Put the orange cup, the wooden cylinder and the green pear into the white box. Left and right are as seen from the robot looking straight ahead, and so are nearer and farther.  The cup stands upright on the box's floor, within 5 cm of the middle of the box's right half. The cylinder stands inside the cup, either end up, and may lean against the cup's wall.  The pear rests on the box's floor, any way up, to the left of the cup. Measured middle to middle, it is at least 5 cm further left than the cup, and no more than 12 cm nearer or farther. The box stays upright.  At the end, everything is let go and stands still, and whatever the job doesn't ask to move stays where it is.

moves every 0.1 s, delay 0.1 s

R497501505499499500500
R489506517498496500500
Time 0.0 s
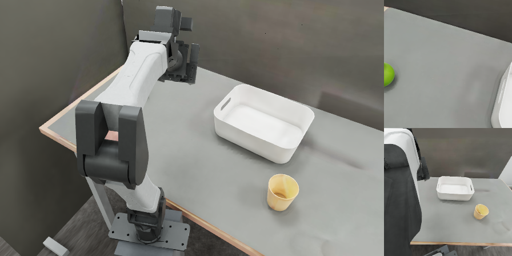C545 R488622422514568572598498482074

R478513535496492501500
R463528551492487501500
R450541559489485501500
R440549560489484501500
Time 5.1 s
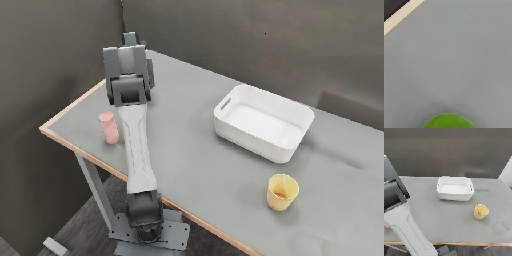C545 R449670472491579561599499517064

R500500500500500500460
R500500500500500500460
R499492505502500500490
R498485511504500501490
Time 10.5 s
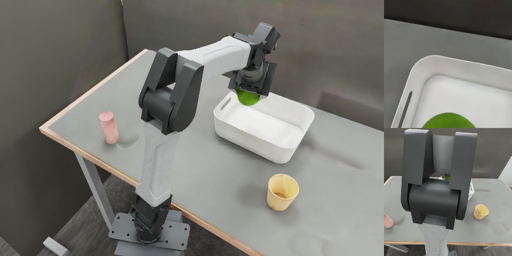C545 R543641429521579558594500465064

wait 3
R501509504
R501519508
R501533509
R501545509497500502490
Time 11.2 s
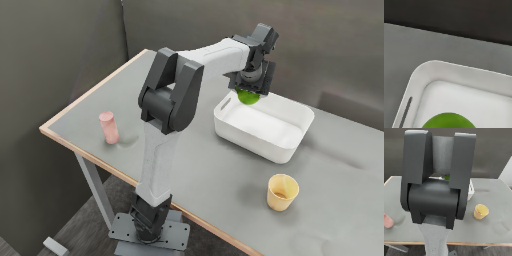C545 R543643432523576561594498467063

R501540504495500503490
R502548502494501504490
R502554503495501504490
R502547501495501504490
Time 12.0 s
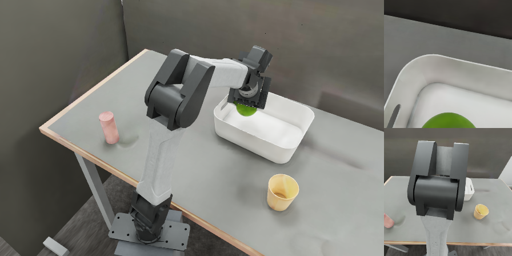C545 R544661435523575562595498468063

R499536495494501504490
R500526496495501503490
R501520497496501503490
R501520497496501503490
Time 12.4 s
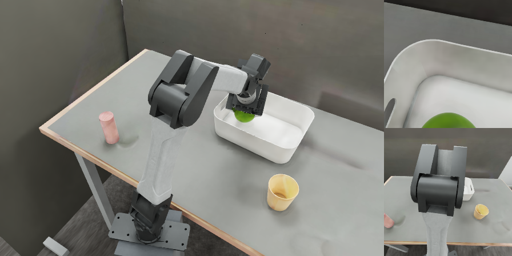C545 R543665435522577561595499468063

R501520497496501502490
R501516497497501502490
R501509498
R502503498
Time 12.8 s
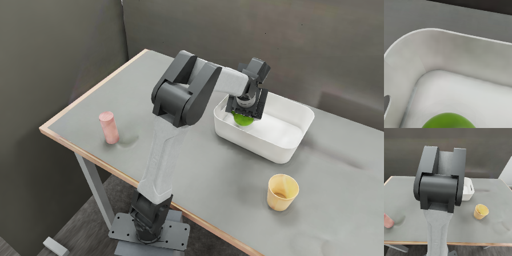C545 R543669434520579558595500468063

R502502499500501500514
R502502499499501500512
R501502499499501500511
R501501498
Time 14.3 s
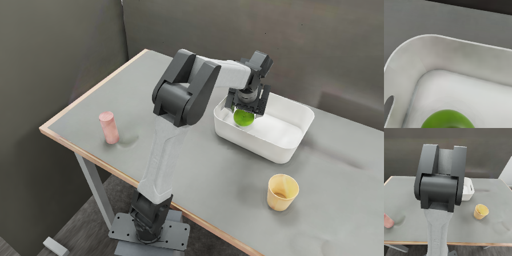C545 R543664433518582554595501467074

R508425475509506493500
R508429463509508493500
R506438456507508495500
R501461468504505497500
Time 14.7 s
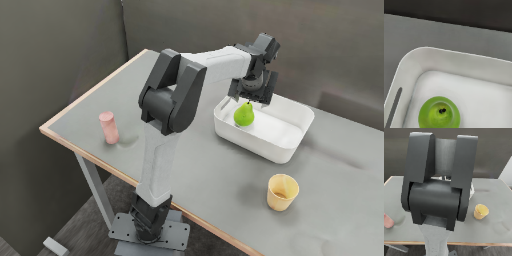C545 R545645425524579557592499462074

R499479484503502498500
R497491495
R496493497
R497491498
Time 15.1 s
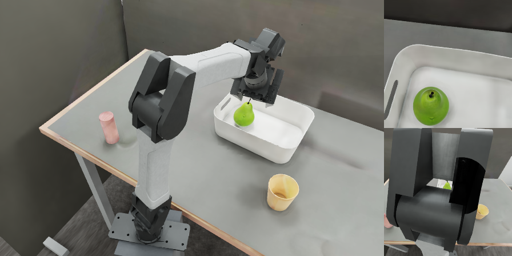C545 R545640420528578557591498458074

R497490498
R497491498
R498491498
R498493499
R499497500
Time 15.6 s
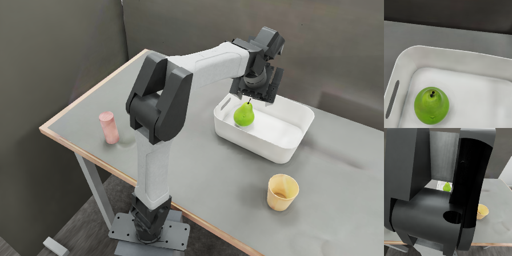C545 R545638419528577558591498458074

hold
hold
hold
R503502487498505501500
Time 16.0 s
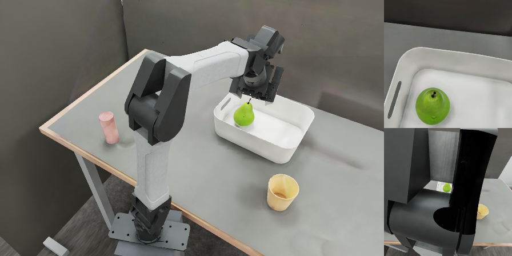C545 R545637419528576558591498459074

R509504453495518502500
R513506411491536502500
R511506377489552500500
R504507367487559498500
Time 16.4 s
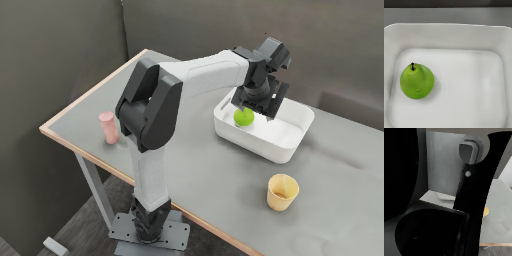C545 R546640395538582543577498436074

R494510381488556497500
R493510416490543497500
R497506455493526498500
R502502482496514498500
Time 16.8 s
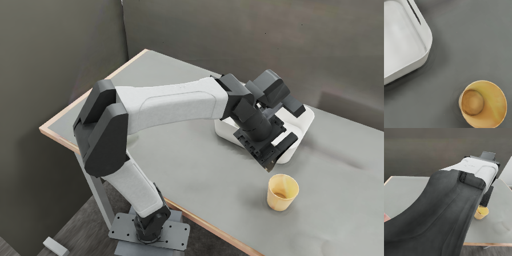C545 R543642366552584515542490410074

R503501493498507499500
R502501495498505499500
R502501496499504499500
R502501497498503499500
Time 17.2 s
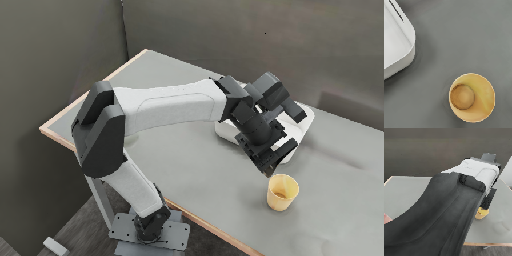C545 R543643363553584510535488407074

R502500498
R502500499
hold
hold
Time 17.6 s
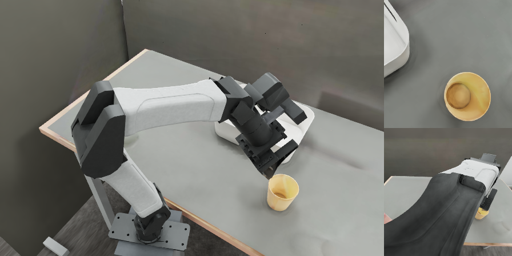C545 R543643362554584507533487407074

R501500502
R501500502
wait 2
R508505503501500500467
R514509504501500500467
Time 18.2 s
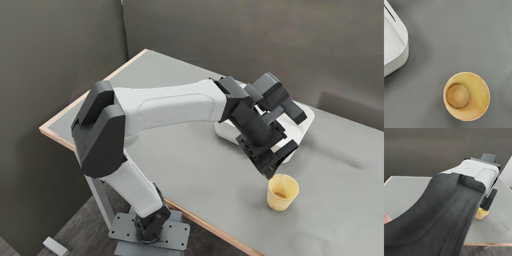C545 R544643362555583507533486407059

R519518507500499501482
R521524506499498503500
R520528505499498503500
R516529503499498503500
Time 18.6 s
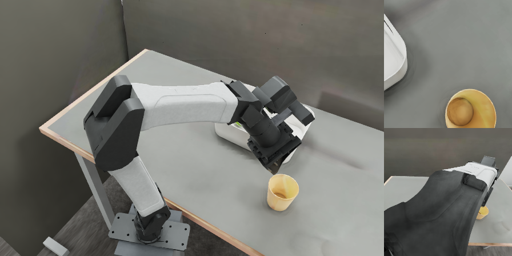C545 R552648365556583507532486406040

R510524502500498503500
R504523500499497503500
R503521500500497503500
R502520501500497503500
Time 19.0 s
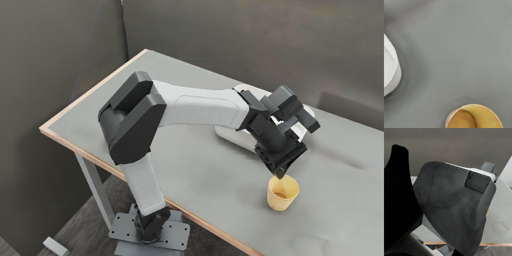C545 R555653366557582507532486406040

R501519500499497504500
R500518500499497504500
R499514500500498503500
R499514500500498503500
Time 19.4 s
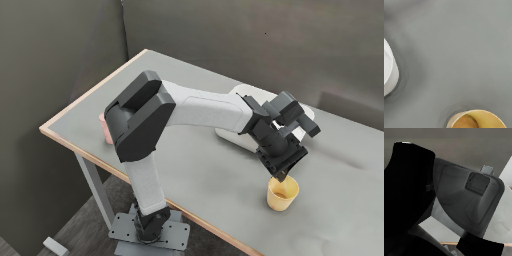C545 R557657366556582507532486406040

R500514500500498503500
R500516500500498503500
R499514500500498503500
R497511500500498503500
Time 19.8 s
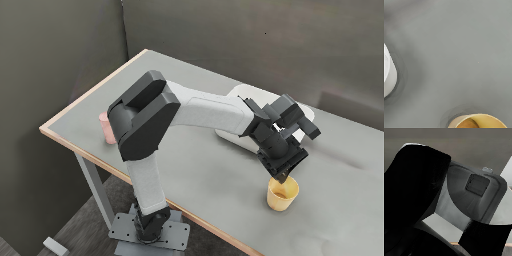C545 R557659366556582507532486406040

R498508500500498503500
R498508500500498503500
R498507500500498503500
R498507500500498503500
R498506500500498502500
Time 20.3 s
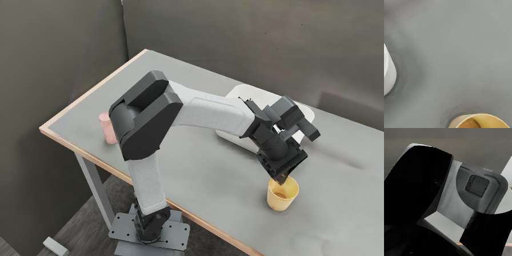C545 R557661366555583507533486406040

R499504500
R499502500
hold
hold
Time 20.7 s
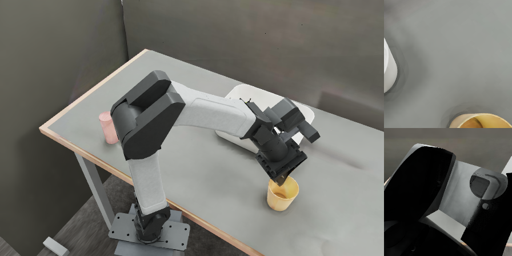C545 R557661366554584508534487407040

hold
R500500500500500500461
R500500500500500500461
R500500500500500500476
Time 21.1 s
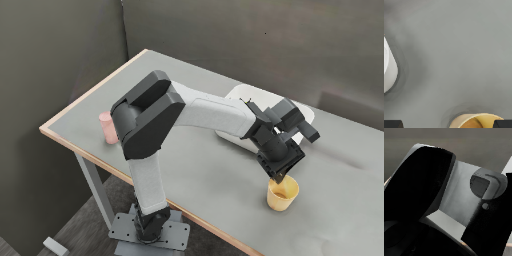C545 R557661366554584508534487407015

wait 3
R506493502501500498496
R511486504502500496496
R511468509502499496496
R511450513502499496496
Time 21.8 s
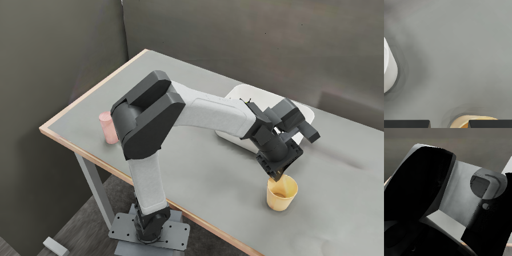C545 R557661366553584508534487407004

R513435526502494494496
R514429538503490493496
R511434551503487494496
R510441556502486495496
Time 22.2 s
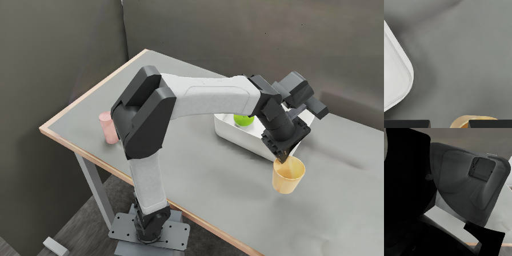C545 R559645372553584511539487409004

R507462540502491496496
R504478522502495497496
R501488508
R502490505
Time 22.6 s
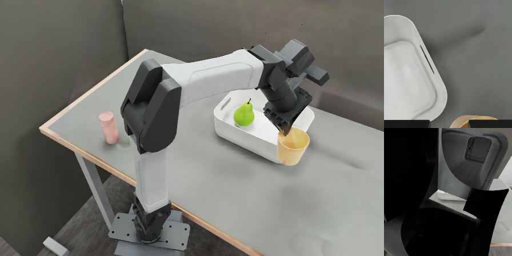C545 R560635383553583517548487413004

R503488505
R503487505501499497496
R503489504501499497496
R501493503
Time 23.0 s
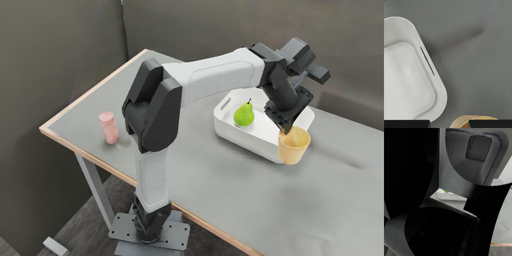C545 R561634384554582518548487413004

R499496502
R499498501
hold
hold
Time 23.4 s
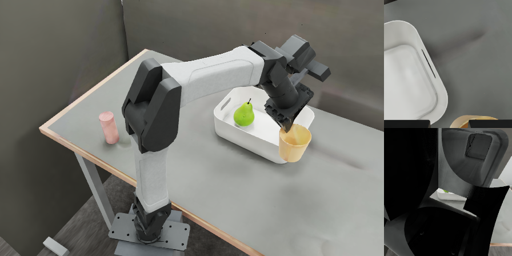C545 R561633384555582518548487413004

hold
R500500509
R501500517500498500496
R503502529500497501496
R505506534499497501496
R506508536499496502496
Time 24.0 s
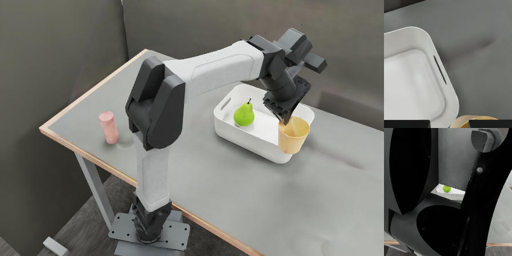C545 R561632393554581522554487417004

R506508536499496502496
R507507536499496501496
R506507537499496501496
R505510537499495502496
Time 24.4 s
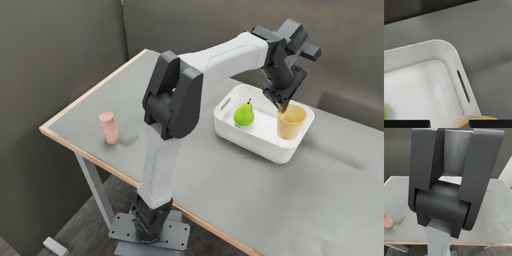C545 R563633407551582526561487422004

R506513536499495502496
R506520533498495502496
R504526531498495502496
R503534525498495502496
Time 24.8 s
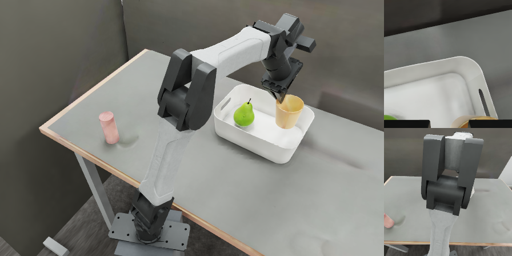C545 R564637417548583528566487426004

R504539521499495501496
R503543513499497501496
R498551504497499503496
R495557498496499505496
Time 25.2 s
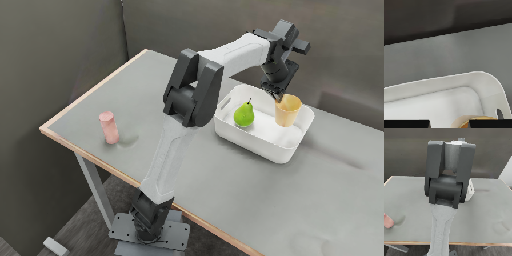C545 R566644425550581532568486428004

R495557495496500505496
R494547494496500505496
R495538494497500504496
R496527495497500503496
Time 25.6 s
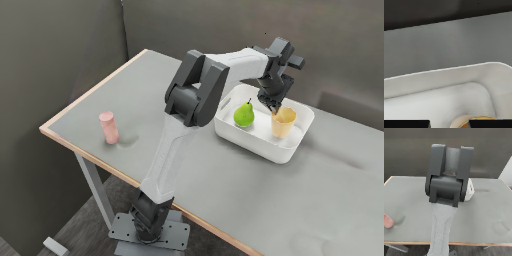C545 R566657425548582531569486429004

R496522495497500503496
R496519495497500503496
R496519495497500503496
R496519495497500503496
R496519495497500503496
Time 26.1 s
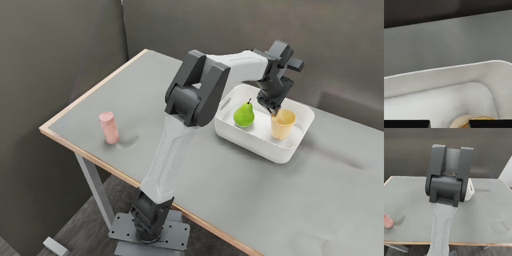C545 R566658425548582531569486429004

R496517496498500503496
R498511497
R499504499500500501524
R498504498500500501524
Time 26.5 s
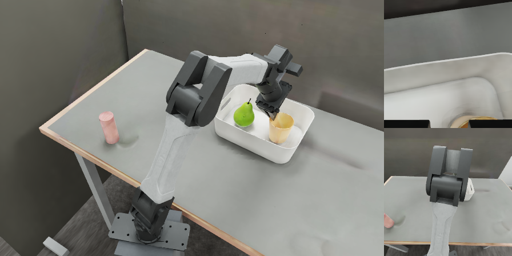C545 R565661424547583529569486429009

R499504499500500501520
hold
R502497501
R502497501
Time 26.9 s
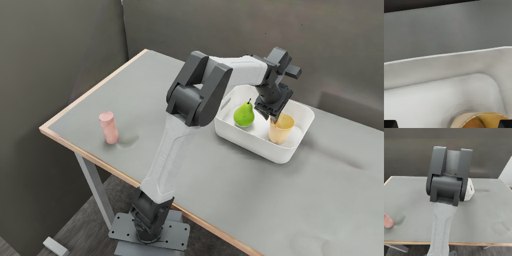C545 R564663424545584529570487429029

R505490505502501498500
R508483508504501497500
R509467508504501497500
R508452507503501497500
R496442505503499497500
R485440503504497496500
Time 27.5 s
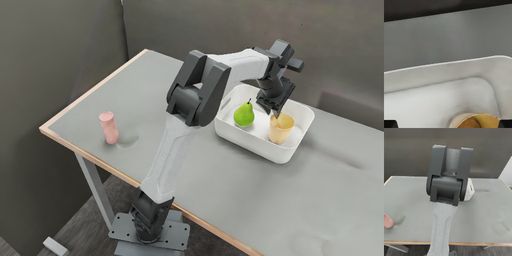C545 R565654425546584529570487429029

R468443498504495497540
R458435499505494495540
R468443500506495494531
R482461499505498495510
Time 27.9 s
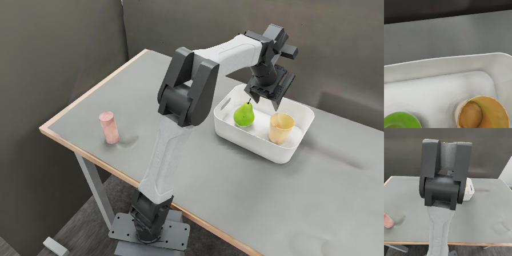C545 R555641425544583533574487434072

R493481496502500498500
R496492494
R497492494
R497492495
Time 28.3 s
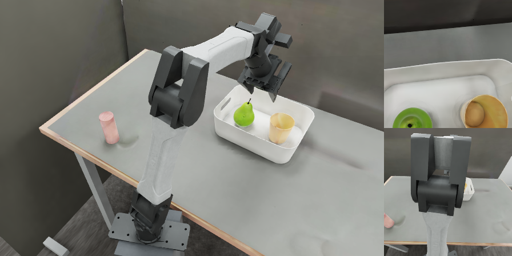C545 R553639426545582535574487434073

R498491496
R499490497
R499490498
R500491499
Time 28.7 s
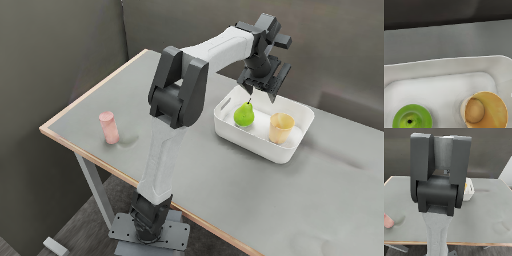C545 R553639425544583534574487435073

R500495499
hold
R500502500
R500503500
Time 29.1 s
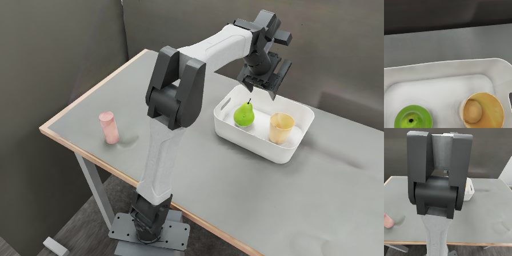C545 R552636424545582535574487434073

R501502500
R501502500
R500502500
R500502500
R500502500
R501502500
R501502500
R496502503500499500500
R482500509500496501500
R463499516500491501500
R438494525501484501500
R416489528503479501500
R401484526504475502500
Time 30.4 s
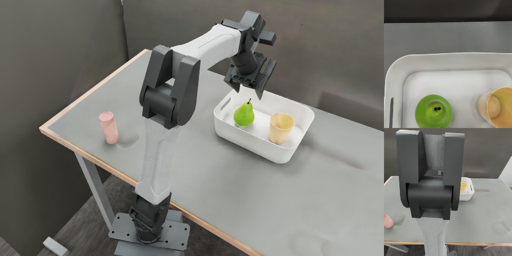C545 R539639429539584537581487443073

R391483519504472502500
R384487509504470504500
R380492496503468505500
R381496484502467506500
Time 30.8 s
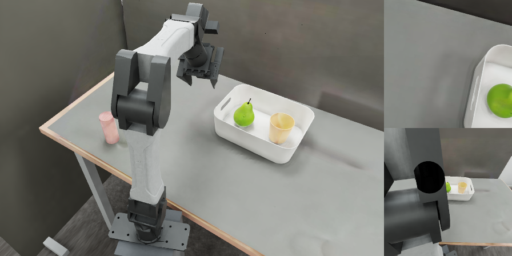C545 R502635434524584549595489472073

R387498473501467506500
R396499463501468506500
R408501456500470505500
R422503453500473505500
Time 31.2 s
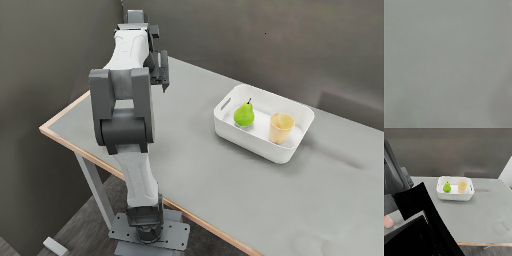C545 R460635422498584554599493514073

R436504454499476505500
R450505459499480504500
R463503467499484504500
R476502478499489503500
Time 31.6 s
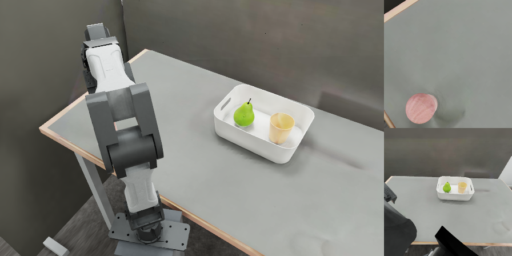C545 R444637409484585551593496536073

R487500488499494503500
R493500494499497502500
R495500496
R495500496
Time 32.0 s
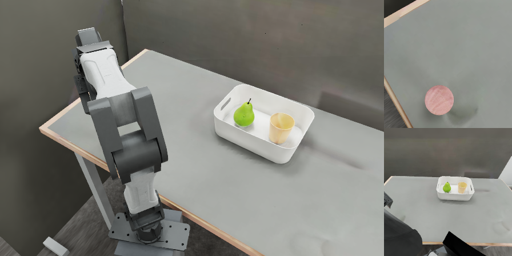C545 R440637406480585550591497541073

R496500496
R496500497
R496499497
R497499498
R498499499
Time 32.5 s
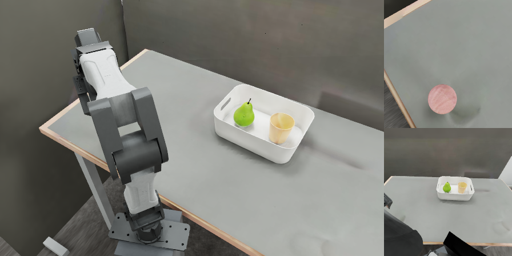C545 R439637405479585549591498542074

hold
hold
hold
R497508505
R493516510
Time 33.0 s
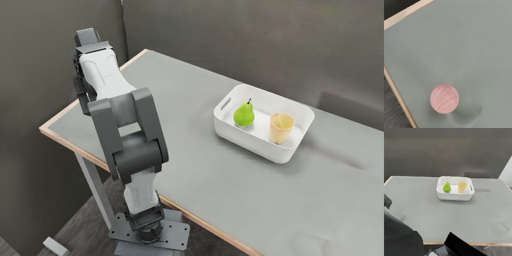C545 R439637405478585549590499543074

R489526516500499500500
R488531518
R492530513497499498500
R494527511497499498500
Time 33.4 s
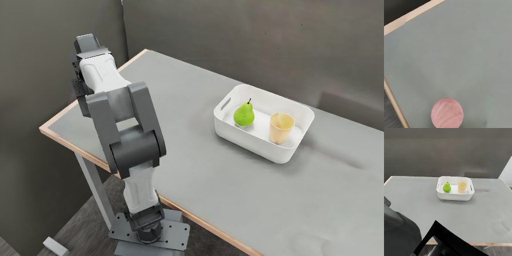C545 R436643409477583550590499543074

R494522512
R494521512
R496521509
R496519507
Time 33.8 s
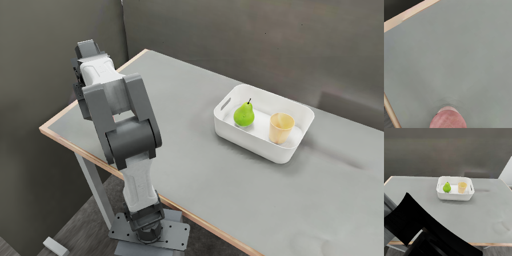C545 R434648413477583550590499544074

R497515505
R497514505
R498514507
R497516507
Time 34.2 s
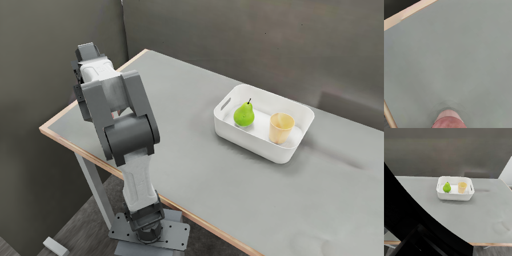C545 R433651414477584550590499544074

R498517506
R499515505
R499511504
R499509503
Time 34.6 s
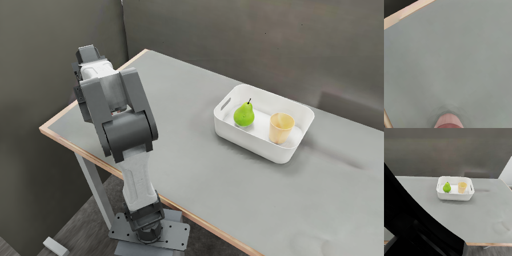C545 R433653415477584549590499544074

R499508503
R499508503
R499508503
R500507502
R500504502
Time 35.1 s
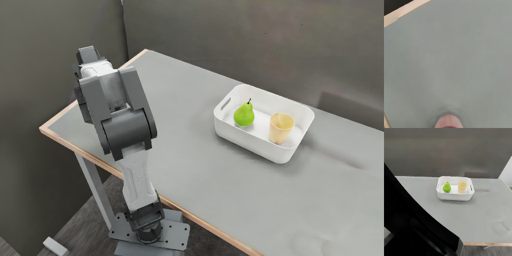C545 R432655415477585548590499544074

R500502501
hold
hold
hold
R501500500500500500460
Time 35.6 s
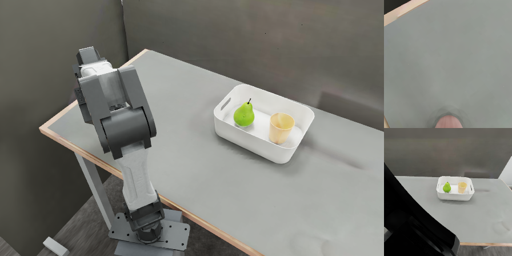C545 R432655416477584548590499544074

R501500500500500500460
R501500500500500500460
R501500500500500500460
R501500500500500500460
